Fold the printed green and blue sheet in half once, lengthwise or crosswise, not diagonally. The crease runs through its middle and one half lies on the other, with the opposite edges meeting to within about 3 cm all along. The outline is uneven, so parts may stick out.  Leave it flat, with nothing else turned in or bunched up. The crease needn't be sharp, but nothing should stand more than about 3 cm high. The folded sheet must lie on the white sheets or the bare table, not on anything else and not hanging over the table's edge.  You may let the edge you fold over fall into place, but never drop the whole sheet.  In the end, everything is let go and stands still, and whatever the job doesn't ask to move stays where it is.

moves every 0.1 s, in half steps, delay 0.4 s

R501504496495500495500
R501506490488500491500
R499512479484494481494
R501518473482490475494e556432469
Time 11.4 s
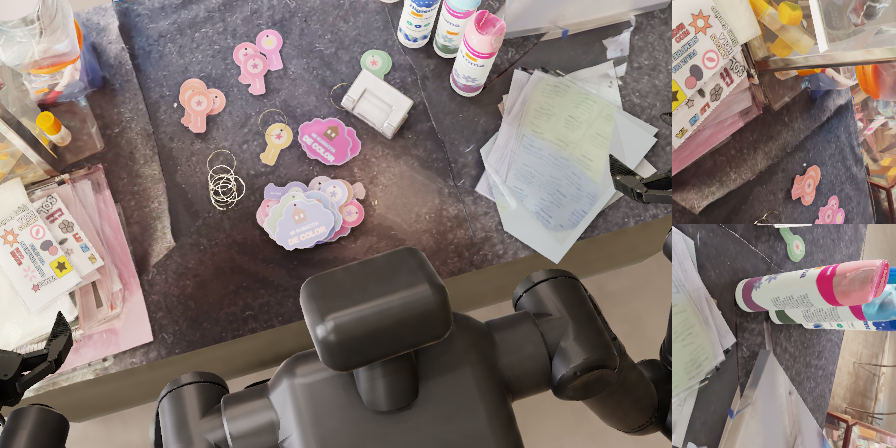C577 R608825360452558566580498560094e620836264 L397828302512559580599499486095e431838211

R503528466480486468488e554422459
R509532459481482462490
R507540458482468458485
R506544460483460456489
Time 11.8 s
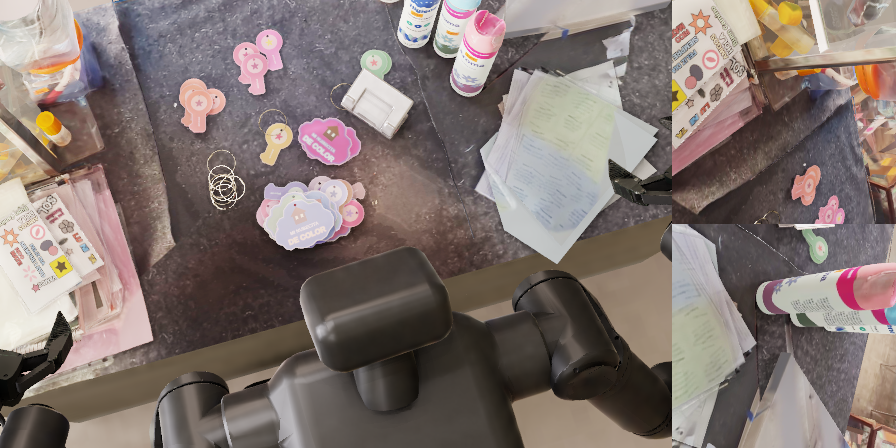C577 R607827357456568559578496562091e626829261 L397828302512559580599499486095e431838211

R510550463485450455484e527416451
R509552465488442453488e524410455
R517556467485434455484
R515560473485426457488
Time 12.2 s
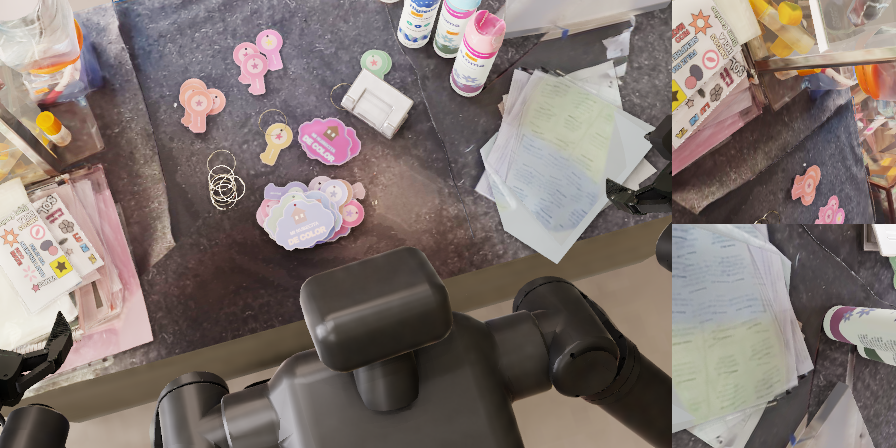C577 R609834350469585543561483578076e633815254 L397828302512559580599499486095e431838211

R517560482485420463484
R516558488484418467489e533430533
R519554497485422471486e536432553
R517552498484422475490
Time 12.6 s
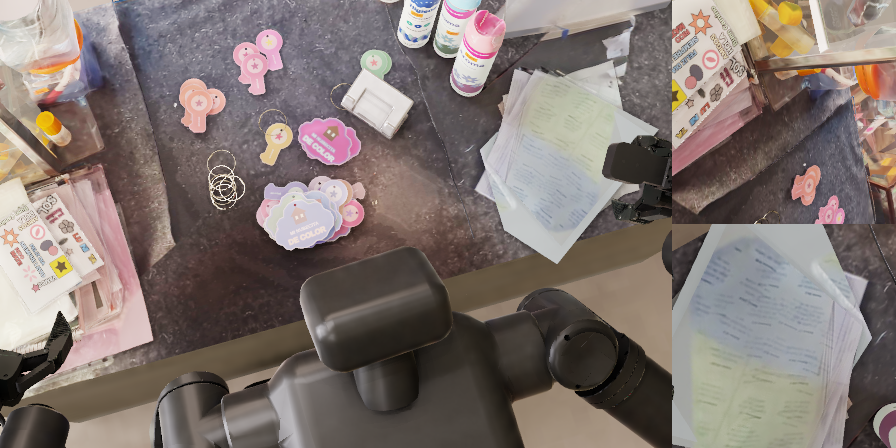C577 R611844345483595525510477597060e638801249 L397828302512559580599499486095e431838211

R515544504486432482489
R513538507487440486493
R509526506490458491494
R505518505493472494500
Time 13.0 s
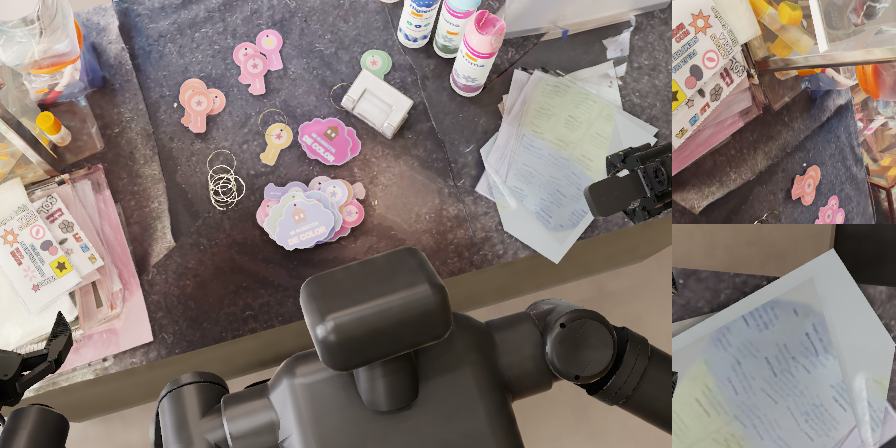C577 R613854344494599508450490586044e643790257 L397828302512559580599499486095e431838211

R503510505497488497500
R501504502e502488509
Re501488502
hold
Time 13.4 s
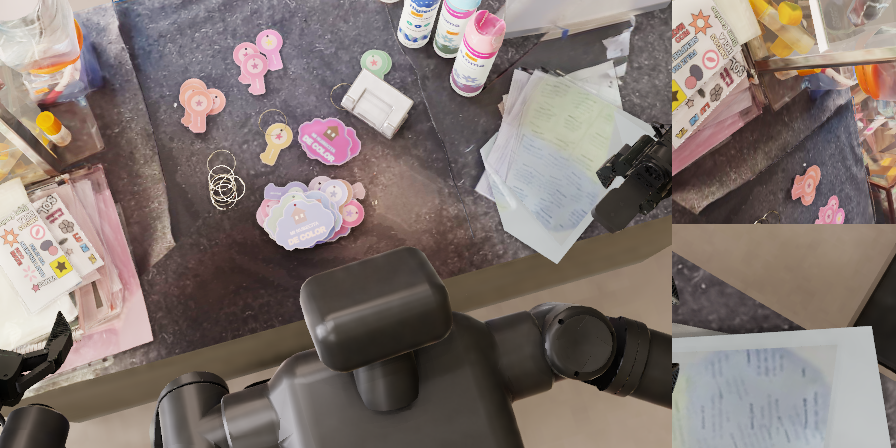C577 R615860345499600500425499566037e647786267 L397828302512559580599499486095e431838211

hold
hold
hold
hold
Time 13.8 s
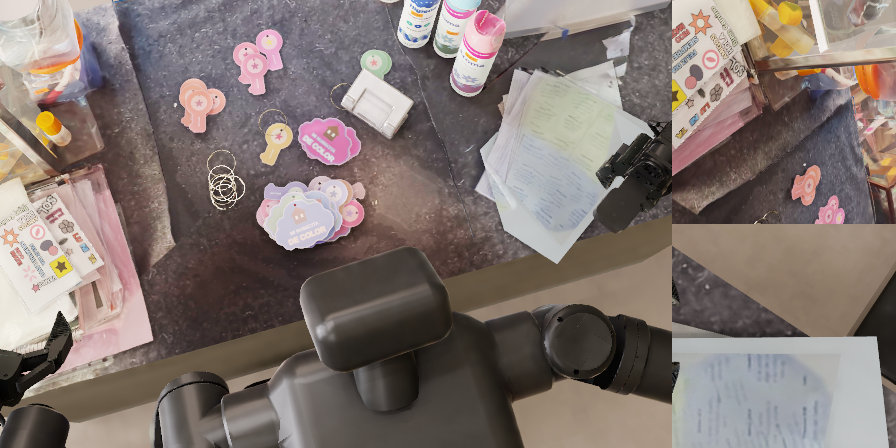C577 R616860345500600500425500566036e647785269 L397828302512559580599499486095e431838211

hold
R498508499
R496516499
R495528497500498500500
R493534496
R493534494
R495532495
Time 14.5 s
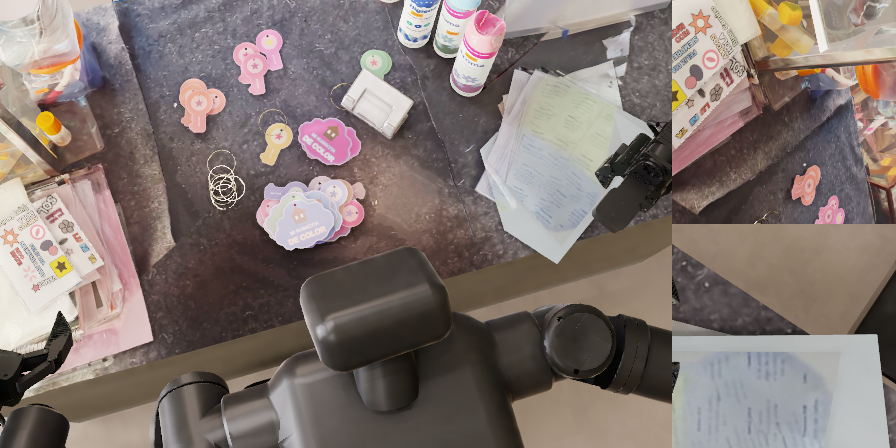C577 R615861345499600500425499566036e647785269 L397828302512559580599499486095e431838211

R497524495
R499514496
R501506498500500500463
R502504501500500500463
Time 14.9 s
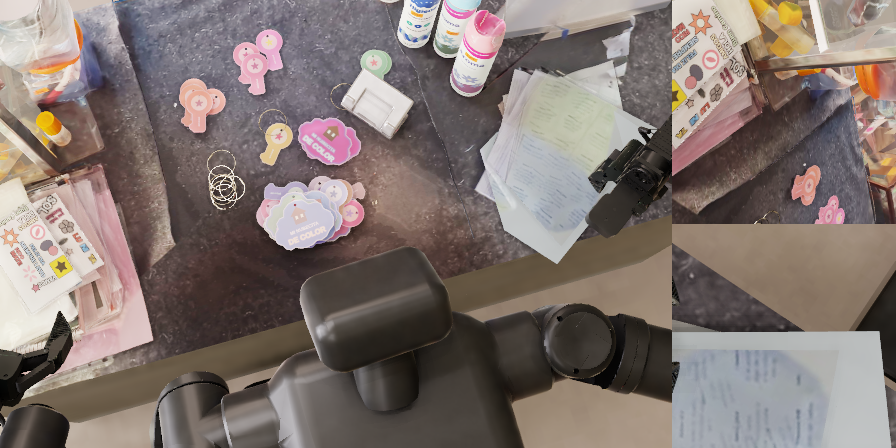C577 R614868345499600501424499565036e647785270 L397828302512559580599499486095e431838211

R502502499500500500473
R502502499500500500492
R501502498500500500492
R501502498500500500492
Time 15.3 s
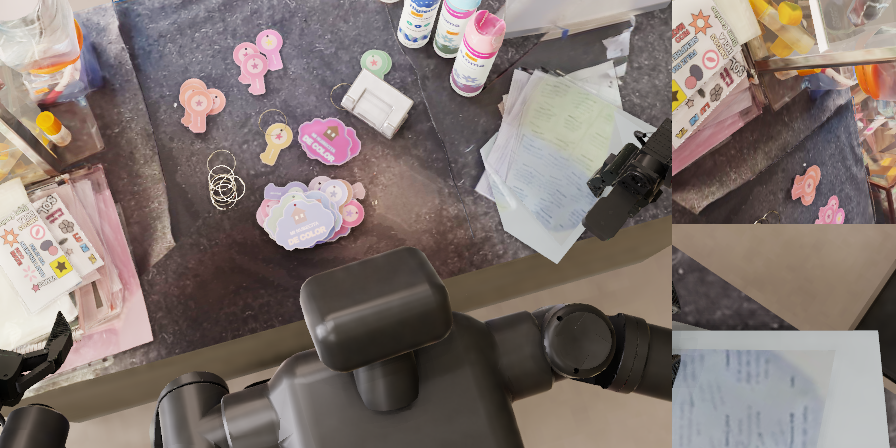C577 R614869345499600501424499565008e647785270 L397828302512559580599499486095e431838211

R501490498
R502478501
R502464501
R504458499
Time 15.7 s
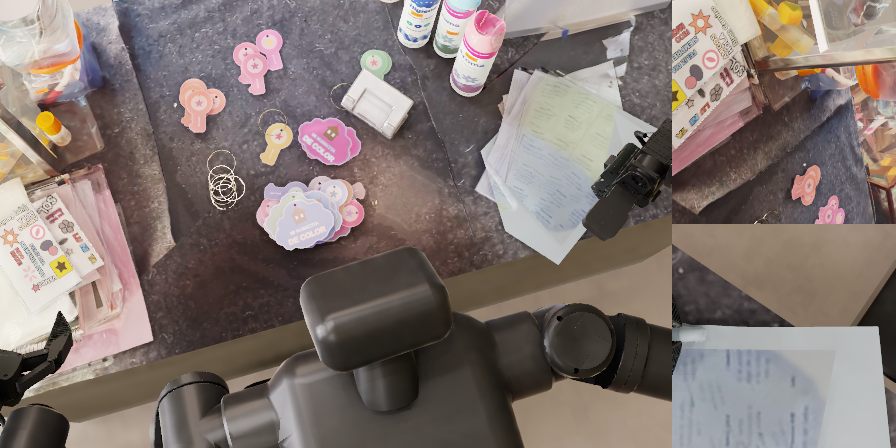C577 R613869345499600501424499565008e647785270 L397828302512559580599499486095e431838211

R502464501
R501470502
R500484500
R502494501
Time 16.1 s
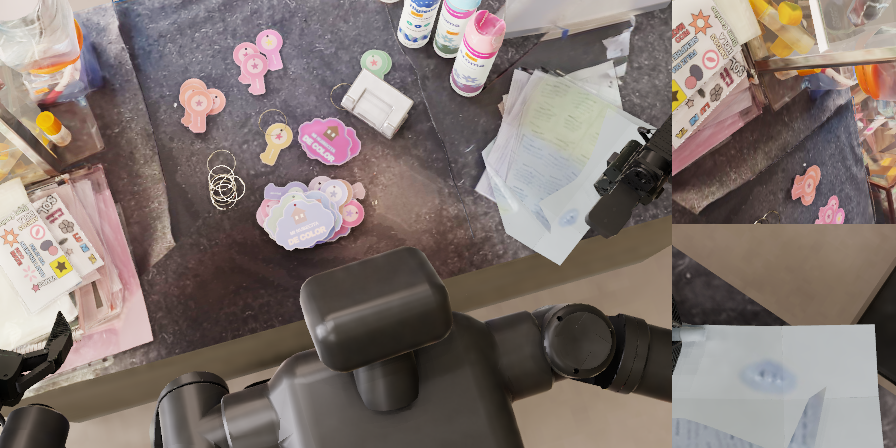C577 R614863345499600500424499565008e647785270 L397828302512559580599499486095e431838211

hold
hold
R499484502
R497470505
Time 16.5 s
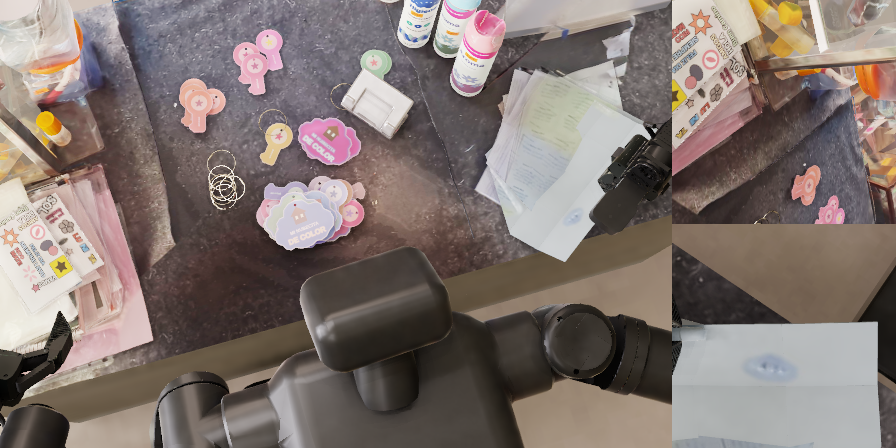C577 R613860345499600501424499565008e647785269 L397828302512559580599499486095e431838211

R483456518
R472450528
R456448540e505478559
R446450548e503476573
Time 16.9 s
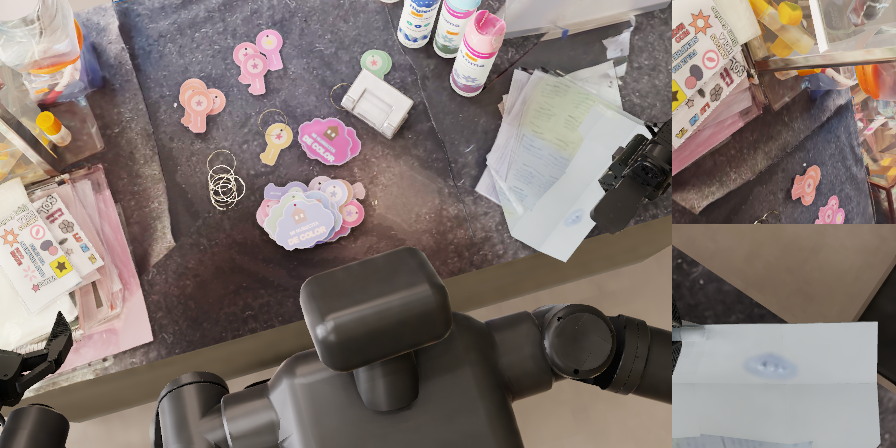C577 R613857345499600500424499565008e647784270 L397828302512559580599499486095e431838211

R434466555
R423478562
R419494565
R420506568
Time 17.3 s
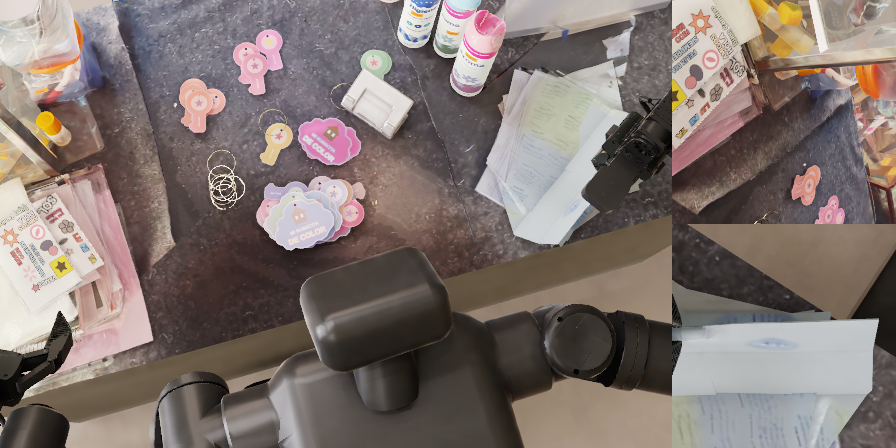C577 R606847352498600501425498566008e647782279 L397828302512559580599499486095e431838211

R424526561
R430542554
R443554543
R453560537
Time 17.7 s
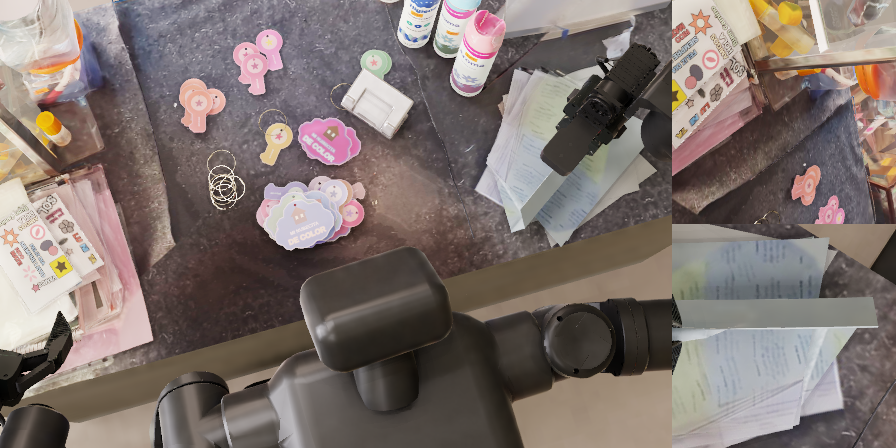C577 R591845365499600501425498566008e645779297 L397828302512559580599499486095e431838211

R464560526
R472558520
R482548512
R488540507
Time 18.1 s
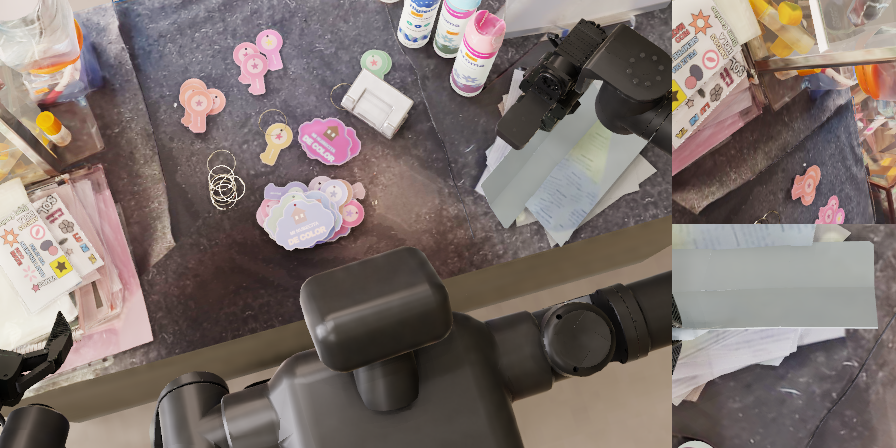C577 R579854375498600501424498565008e640779313 L397828302512559580599499486095e431838211

R495526503
R498516501
R499508502
R500504500
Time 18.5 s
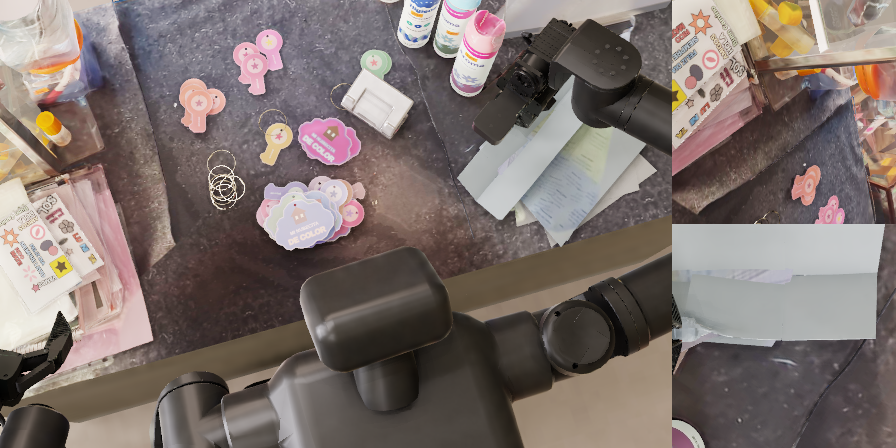C577 R574863378499600501424498565008e636780319 L397828302512559580599499486095e431838211

hold
hold
R500502500498500499516
R500502500498500499516
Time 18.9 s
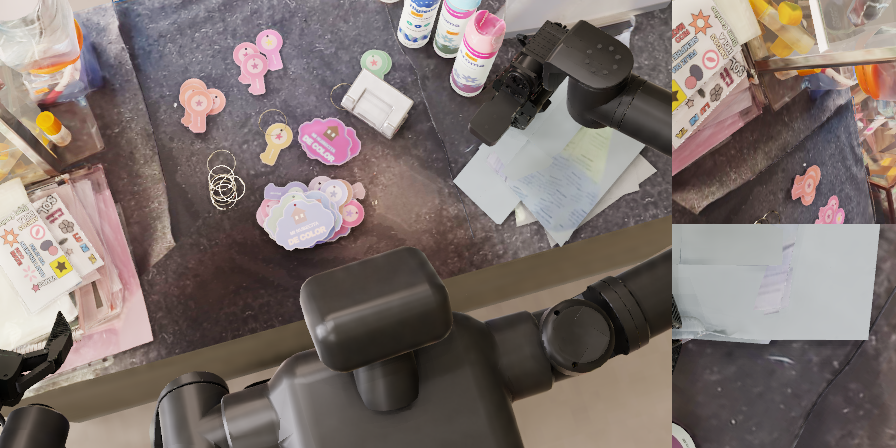C577 R574865379499600501424499565008e635780321 L397828302512559580599499486095e431838211

R501502498499500498514
R501502498501500498506
hold
hold
hold
